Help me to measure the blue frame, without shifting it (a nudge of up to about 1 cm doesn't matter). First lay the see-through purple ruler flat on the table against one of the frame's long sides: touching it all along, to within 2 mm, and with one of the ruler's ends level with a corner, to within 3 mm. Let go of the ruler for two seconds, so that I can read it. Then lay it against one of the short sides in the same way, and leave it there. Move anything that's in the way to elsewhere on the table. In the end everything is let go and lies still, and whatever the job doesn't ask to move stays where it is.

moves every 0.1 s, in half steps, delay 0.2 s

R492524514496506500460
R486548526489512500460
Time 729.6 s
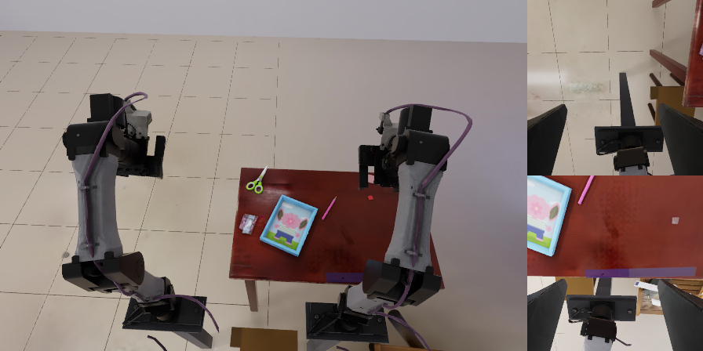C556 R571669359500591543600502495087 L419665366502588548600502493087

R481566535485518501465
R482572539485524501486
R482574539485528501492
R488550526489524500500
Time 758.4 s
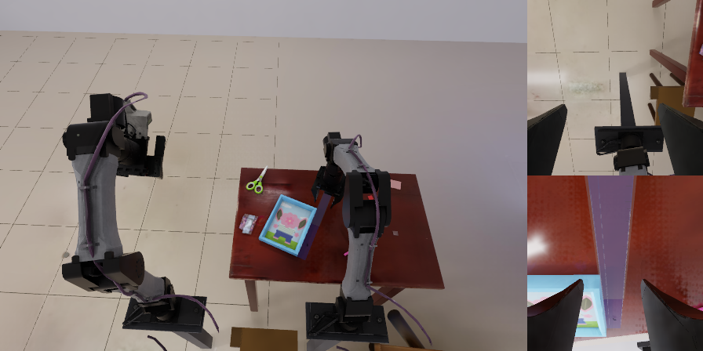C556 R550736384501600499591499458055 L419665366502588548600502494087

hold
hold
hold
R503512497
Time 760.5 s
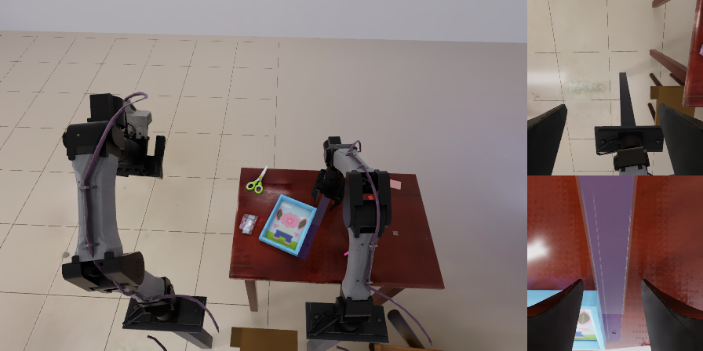C556 R550741384500600501590500457055 L419665366502588548600502494087

R497510497
R497504499
R497504499
R497504499
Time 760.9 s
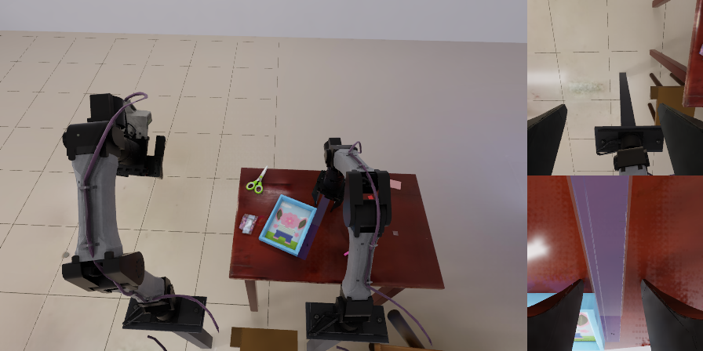C556 R551742384500600500590500457055 L419665366502588548600502494087

R499504498
R499504498
R499504498
R499504498
R499504498
R499504498
R499504498
R499504498498498501461
R499504498498498501461
R498504501500500500477
R498500501500500500489
R498500501500500500489
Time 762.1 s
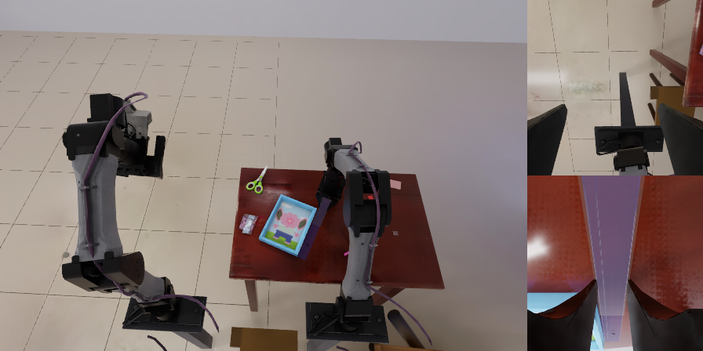C556 R551742384500600500590500457028 L419665366502588548600502494087

R498500501500498500489
R503496503
R508490504
R509470507
R512448508
R508426516
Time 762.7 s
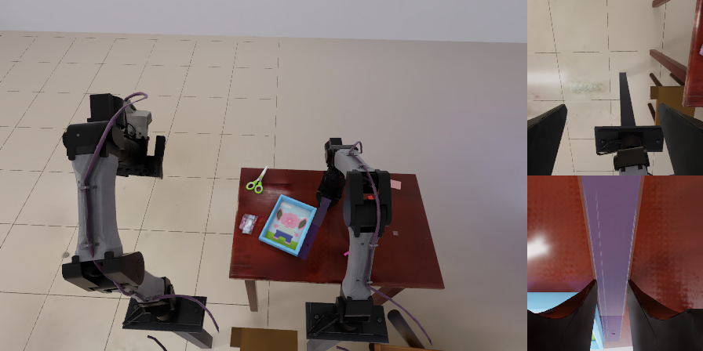C556 R551742383499600499590500457028 L419665366502588548600502494087

R506408528512498498490
R507420530515508499490
R510434526516516498490
R515442518514532497490
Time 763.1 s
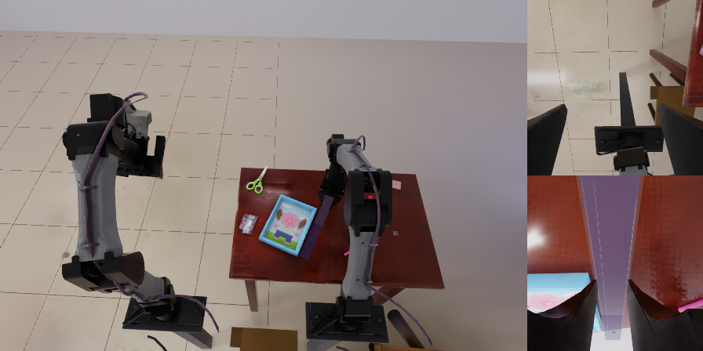C556 R552736382499600493590498457028 L419665366502588548600502494087

R519440516516542496490
R519438516516550496490
R520438514518552496490
R519440510518554496490
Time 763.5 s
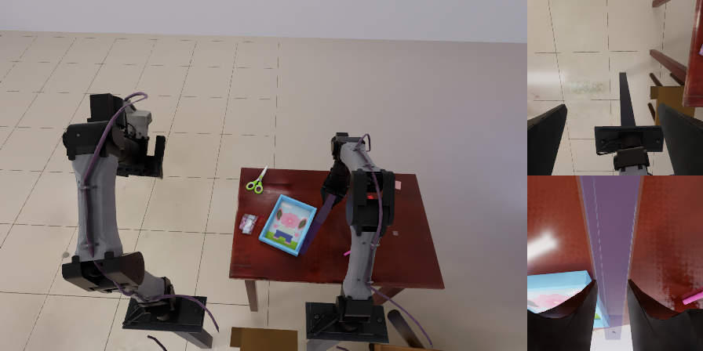C556 R554735382499600492583496445028 L419665366502588548600502494087

R518444504516554496490
R519452499514556497490
R520456501511556496490
R518456504513556495490
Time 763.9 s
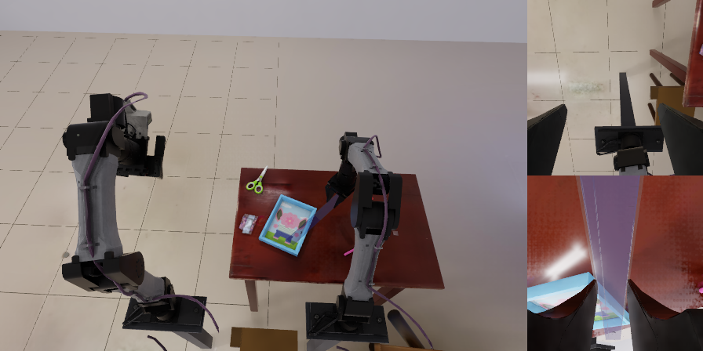C556 R557733381499600493566496425028 L419665366502588548600502494087

R518454504513556495490
R518454504515556494490
R521454505515556494490
R521454505515556494490
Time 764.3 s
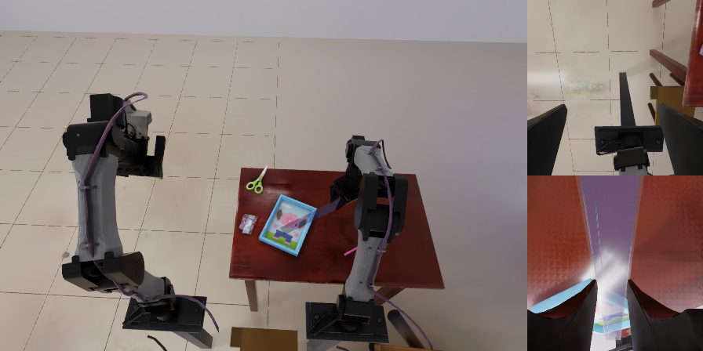C556 R560733380498600492544494411028 L419665366502588548600502494087

R521456505513556495490
R521456505513556495490
R521456505515556494490
R521456505515556494490
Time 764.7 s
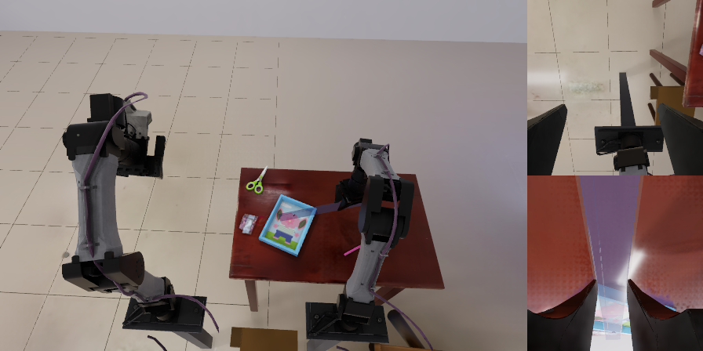C556 R562733378498600492519493402028 L419665366502588548600502494087

R521456505515554494490
R521458505513556495490
R523462504512556493490
R523474504512556493490
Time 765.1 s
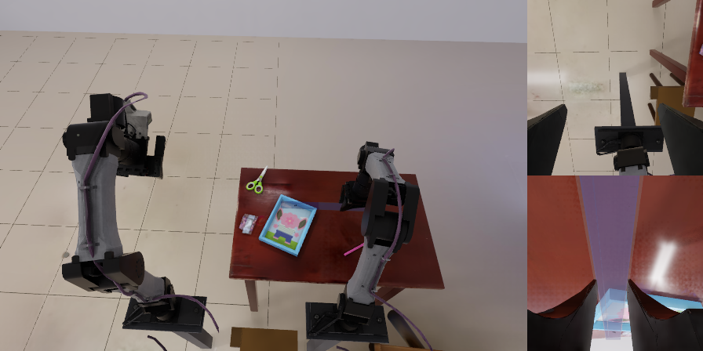C556 R565732377497600493493493401028 L419665366502588548600502494087

R523484504512556493490
R516498503512542493490
R510502503511528494490
R504500505511516494490
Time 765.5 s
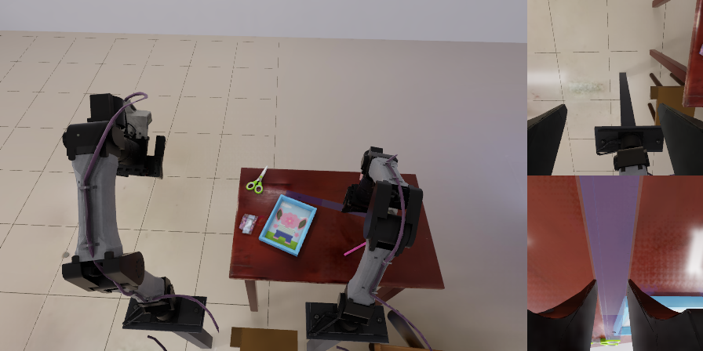C556 R568735376497600494467494406028 L419665366502588548600502494087

R505486507511510494490
R497482503509506495490
R492482501509504495490
R490480502509504495490
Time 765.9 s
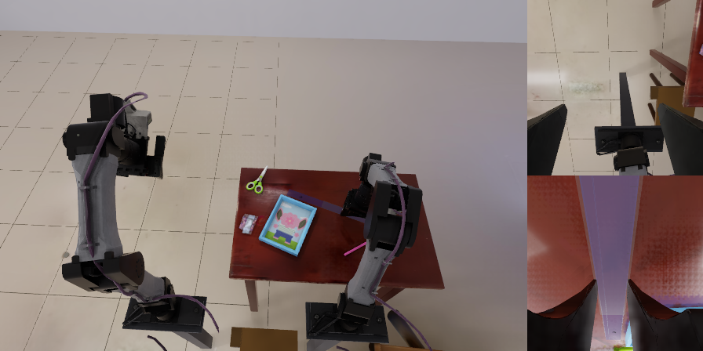C556 R568740376497600495459494409028 L419665366502588548600502494087

R488478502511502494490
R488476502511500494490
R485478501510500492490
R485480499508500493490
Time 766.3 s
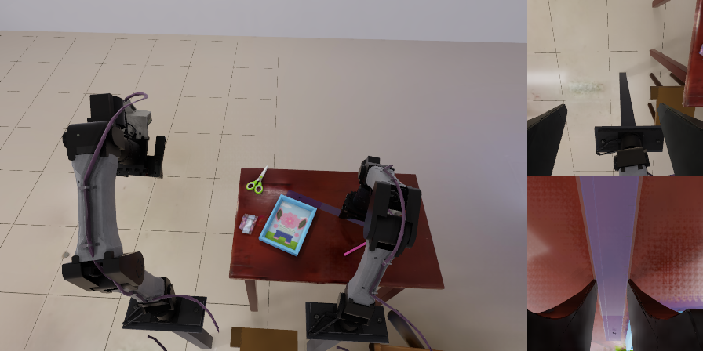C556 R566742375497600495458494410028 L419665366502588548600502494087

R489480500506500493490
R494480500506500493490
R498480501506500493490
R498480501506500493490
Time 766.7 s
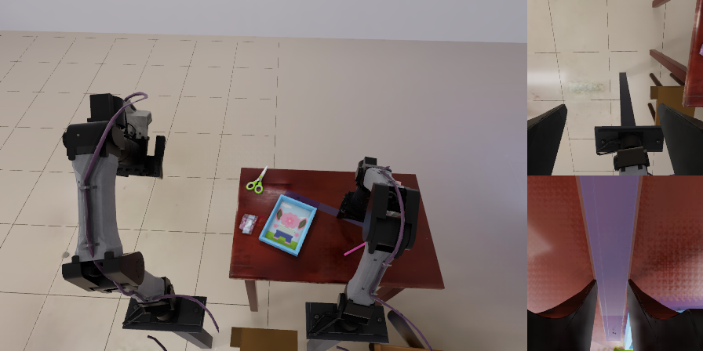C556 R565742375497600497457496410028 L419665366502588548600502494087

R498480501504498494490
R498480501504498494490
R499480503504498494490
R503480503505500496490
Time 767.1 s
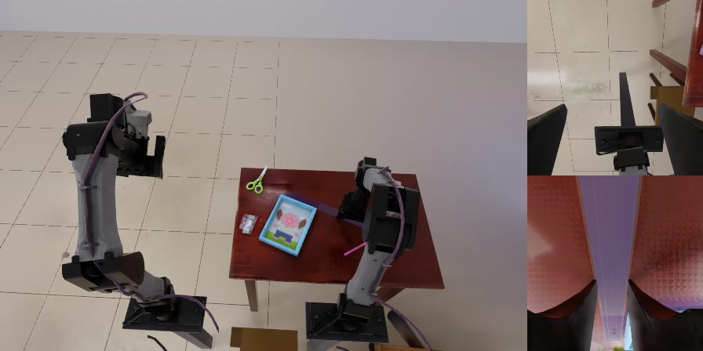C556 R564742374497600497457496410028 L419665366502588548600502494087

R506484504505502496490
R503490503
hold
hold
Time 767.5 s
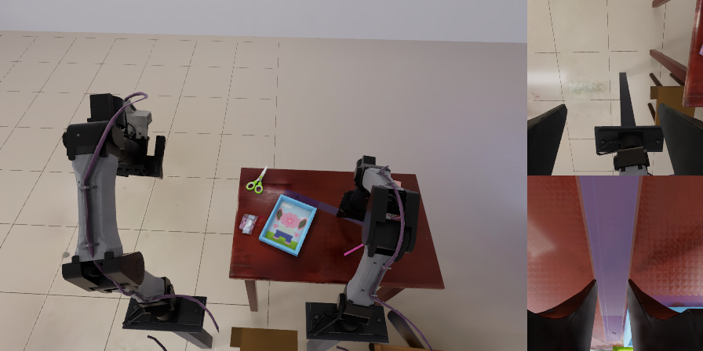C556 R564740375500600499458499409028 L419665366502588548600502494087

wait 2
R495502498
R490504495500498500490
R485506495
R489502498
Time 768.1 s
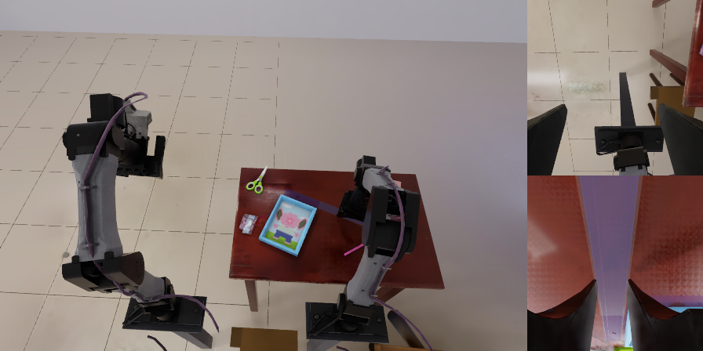C556 R564740375500600499457499410028 L419665366502588548600502494087

R492504501
R492508501
R494506500
R496504500
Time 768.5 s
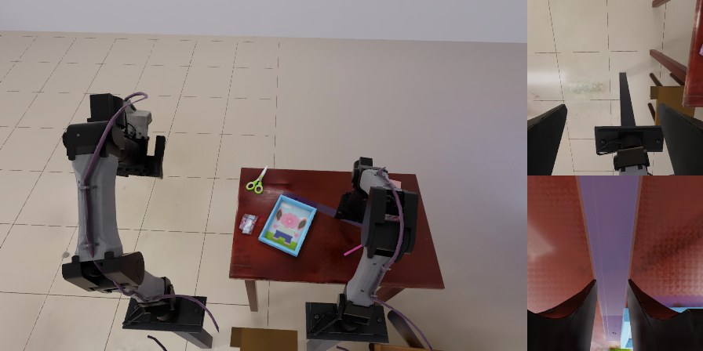C556 R562741373500600498457498410028 L419665366502588548600502494087

hold
R497500503
R497502503
R497502503
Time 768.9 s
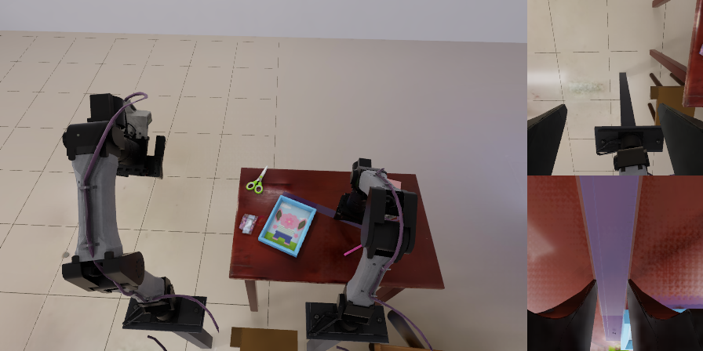C556 R562741373500600498457498410028 L419665366502588548600502494087

hold
hold
hold
R500500500500498500528
R500500500500498500528
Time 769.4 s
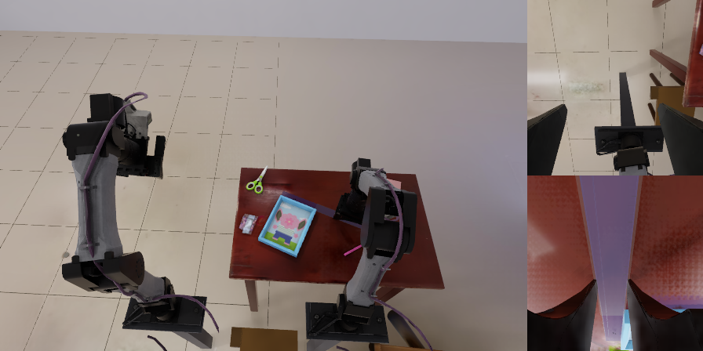C556 R562741373500600499458499409028 L419665366502588548600502494087

R500500500500498500520
hold
hold
hold
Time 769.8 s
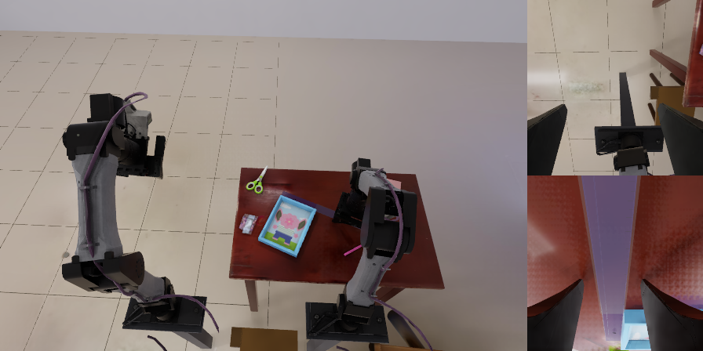C556 R562741373500600499458499409055 L419665366502588548600502494087

hold
R500478500
R500456500
R502418506
R504388522508500499500
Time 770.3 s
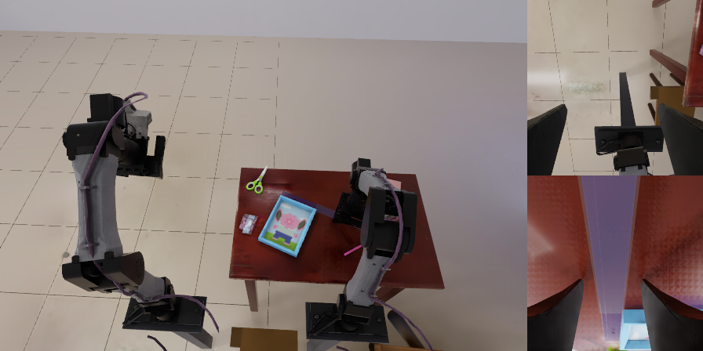C556 R561741372500600497458497409055 L419665366502588548600502494087

R506372532513500500500
R507372530513502500500
R505392526510502498500
R504408522510502498500
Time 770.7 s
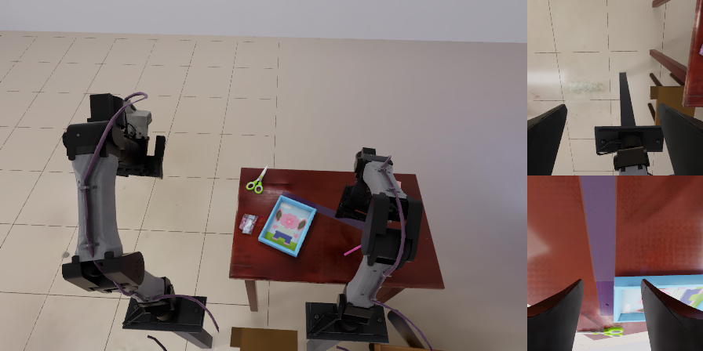C556 R561725371499600495459495409055 L419665366502588548600502494087

R505442519508502499500
R504466518508502499500
R503480514506502500500
R502482512
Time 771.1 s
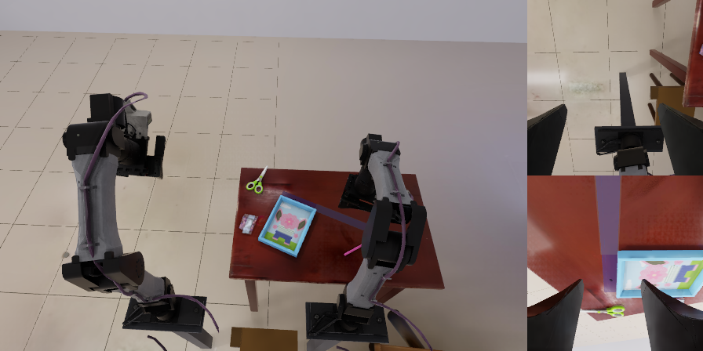C556 R561714373500600497459497409055 L419665366502588548600502494087

R502482512
R502482512
R502486510
R502492506
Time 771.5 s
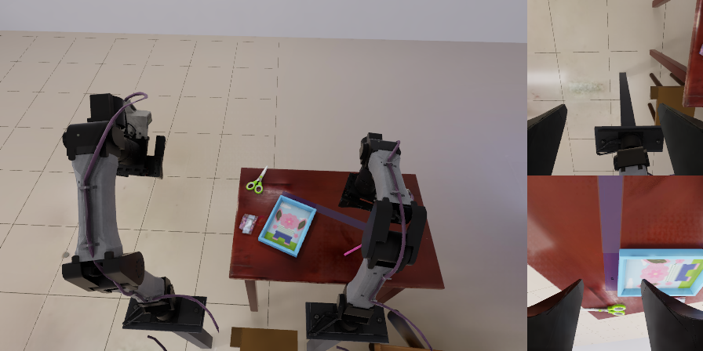C556 R562713373500600498459498409055 L419665366502588548600502494087

R501496502
hold
hold
hold
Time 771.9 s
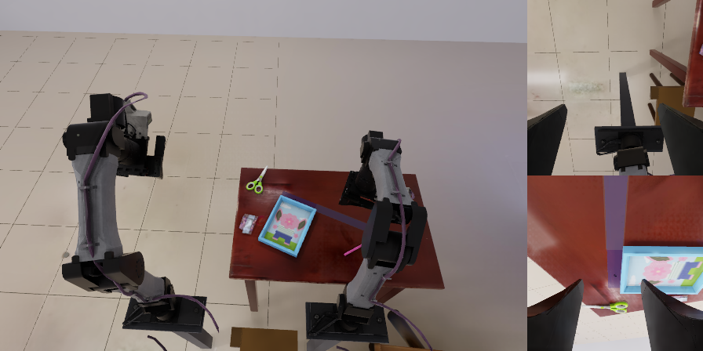C556 R562712374500600500459500409055 L419665366502588548600502494087

hold
hold
hold
hold
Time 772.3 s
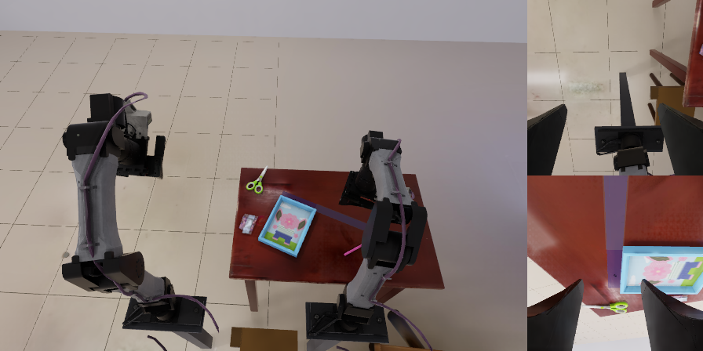C556 R562712374500600499459500409055 L419665366502588548600502494087

hold
hold
hold
hold
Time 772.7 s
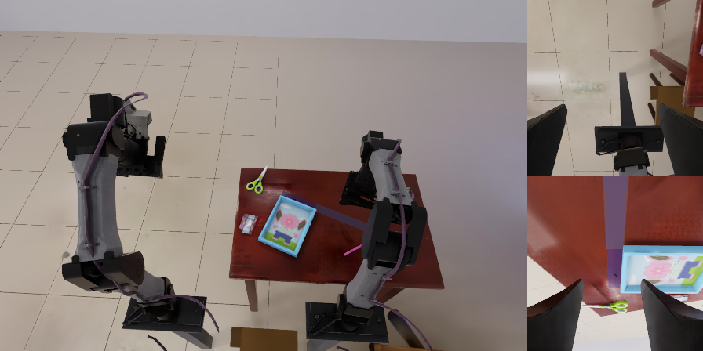C556 R562711374500600500458500409055 L419665366502588548600502494087

hold
hold
hold
hold
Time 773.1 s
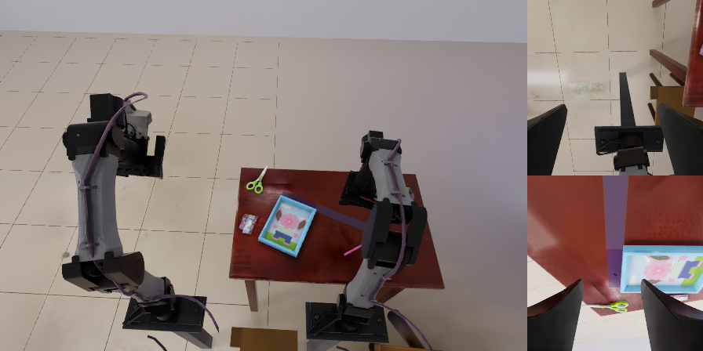C556 R562711374500600500458500409055 L419665366502588548600502494087

done
